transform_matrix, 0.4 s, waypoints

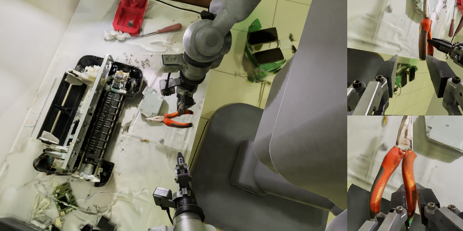R 251 -23 86, 5 34 -94, 51 -82 -27, 15. L 189 126 145, 35 -67 -65, 36 -55 76, 38. Camera 178 208 864, 11 -26 -96, -93 -37 0
right matrix: 0.857 0.513 0.052 0.251 0.468 -0.816 0.338 -0.023 0.215 -0.265 -0.940 0.086; gripper: 0.015
left matrix: 0.865 0.360 0.350 0.189 0.499 -0.547 -0.672 0.126 -0.050 0.756 -0.653 0.145; gripper: 0.038

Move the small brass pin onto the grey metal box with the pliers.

right matrix: 0.873 0.485 0.038 0.246 0.450 -0.835 0.315 0.006 0.185 -0.258 -0.948 0.083; gripper: 0.000
left matrix: 0.866 0.361 0.346 0.195 0.497 -0.548 -0.673 0.108 -0.054 0.755 -0.654 0.127; gripper: 0.037
